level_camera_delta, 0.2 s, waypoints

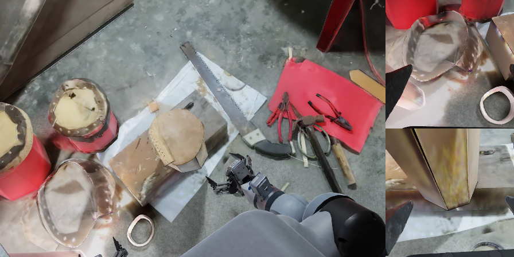R 75 1229 308, -56 60 57, 71 1 70, 101. L -271 1219 73, -37 58 73, 89 -1 46, 101. Camera 1452, 0 95 33, 100 0 0

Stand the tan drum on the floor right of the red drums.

R500499501501500500494 L502499503501501500500
